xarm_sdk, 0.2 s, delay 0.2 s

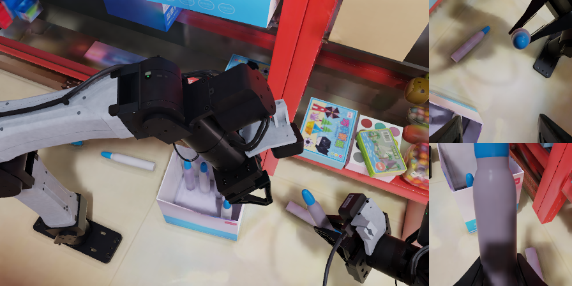R 157 -159 202, 25 83 -51, 96 -27 3, 22. L 151 -32 288, 8 -58 -81, -80 -52 30, 58. Camera -78 -51 811, 45 19 -87, 39 -92 0
right.set_servo_cartesian([157.1, -159.4, 201.8, 176.7, -59.5, 77.0])
right.set_gripper_position(193)
left.set_servo_cartesian([150.6, -32.3, 288.1, 160.0, -30.3, -46.5])
left.set_gripper_position(499)

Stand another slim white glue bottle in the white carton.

right.set_servo_cartesian([155.0, -158.0, 210.1, 175.2, -61.1, 79.1])
right.set_gripper_position(0)
left.set_servo_cartesian([150.1, -60.6, 320.3, 144.8, -28.8, -20.4])
left.set_gripper_position(501)
